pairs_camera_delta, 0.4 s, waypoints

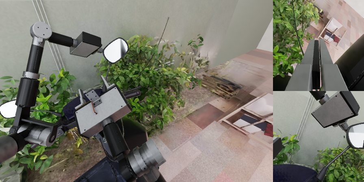R -156 -19 459, -47 -65 59, 84 -54 7, 82. L -154 -205 687, 71 3 71, 70 -13 -70, 0. Base. Camera 1518, 0 -81 -58

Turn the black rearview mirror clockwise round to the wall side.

R: position x=+0 y=+0 z=-1 rotation rx=+0.1 ry=-0.1 rz=+0.0 grip=+1 | L: position x=+5 y=+6 z=-22 rotation rx=+0.4 ry=+3.1 rz=+2.5 | base forward=+0 left=+0 turn_left=-0.1
